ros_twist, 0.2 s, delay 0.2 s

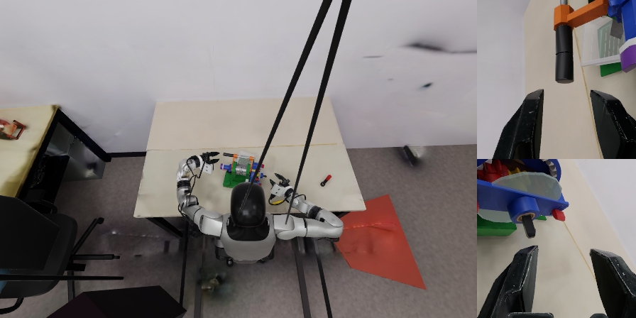R 270 -137 127, 79 53 -30, 56 -42 72, 38. L 367 151 172, 49 -80 -35, -49 8 -87, 33. Camera -179 24 1119, 49 2 -87, 1 -100 -1

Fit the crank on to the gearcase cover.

right_twist: {linear: {x: 0.069, y: -0.112, z: 0.024}, angular: {x: 0.32, y: -0.09, z: -0.63}}
right_gripper: {position: 0.038}
left_twist: {linear: {x: 0.000, y: 0.000, z: 0.000}, angular: {x: 0.00, y: 0.00, z: 0.00}}
left_gripper: {position: 0.032}
